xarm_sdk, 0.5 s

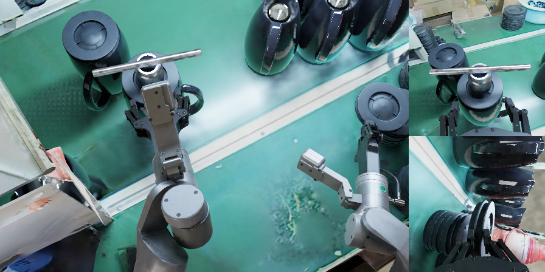R 301 -381 151, 70 -60 -39, 30 -26 92, 14. L 498 -7 317, 86 -21 -46, -24 -97 -1, 71. Camera 197 61 1087, 25 -14 -96, -48 -88 0
right.set_servo_cartesian([301.0, -381.0, 150.7, 113.2, -0.1, 49.5])
right.set_gripper_position(168)
left.set_servo_cartesian([497.5, -6.8, 317.0, -179.0, -62.6, -14.7])
left.set_gripper_position(837)

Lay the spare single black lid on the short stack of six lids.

right.set_servo_cartesian([298.0, -417.2, 141.1, 113.2, -0.1, 41.6])
right.set_gripper_position(0)
left.set_servo_cartesian([497.9, -3.6, 319.6, -177.7, -60.7, -18.4])
left.set_gripper_position(850)
